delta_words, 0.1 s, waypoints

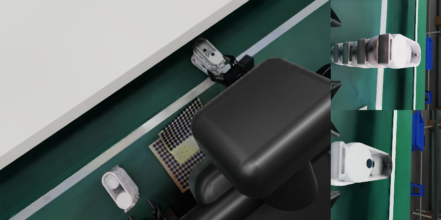R 199 846 329, -61 44 66, 73 1 68, 79. L -90 857 -212, -58 48 66, 75 1 66, 80. Camera 945, 0 99 17, 100 0 0

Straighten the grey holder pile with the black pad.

R left 4 up 3 away 6 tipaway 0 close 1 L tipaway 0 open 1
